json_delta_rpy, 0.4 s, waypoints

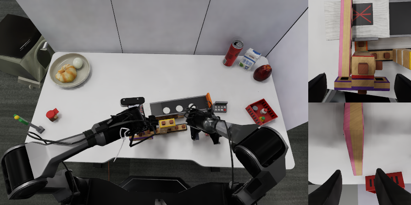R 250 -267 59, 7 -64 -77, 99 10 1, 35. L 218 75 178, 26 3 -96, 15 -99 0, 77. Camera 2 0 859, 42 3 -91, 4 -100 -1

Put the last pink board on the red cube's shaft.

{"right": {"position": {"x": 1.4, "y": -27.9, "z": -32.3}, "rotation": {"roll": -0.2, "pitch": 0.6, "yaw": 0.0}, "grip": 0.36}, "left": {"position": {"x": 0.2, "y": 0.1, "z": -0.2}, "grip": 0.78}}
